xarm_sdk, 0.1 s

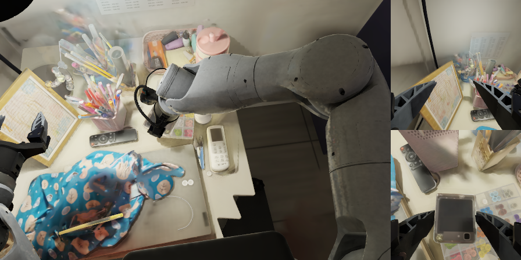R 445 60 33, 17 30 -94, 87 -50 0, 75. L 393 351 244, 94 -3 -34, -4 -100 0, 78. Camera 82 5 827, 37 -5 -93, -13 -99 0
right.set_servo_cartesian([445.2, 60.0, 32.5, -179.8, -19.8, 60.2])
right.set_gripper_position(811)
left.set_servo_cartesian([393.0, 350.8, 244.3, -180.0, -70.3, -2.1])
left.set_gripper_position(840)

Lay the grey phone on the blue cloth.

right.set_servo_cartesian([444.7, 59.5, 43.4, -179.8, -19.9, 60.3])
right.set_gripper_position(370)
left.set_servo_cartesian([393.1, 350.8, 244.4, -180.2, -70.3, -2.0])
left.set_gripper_position(850)
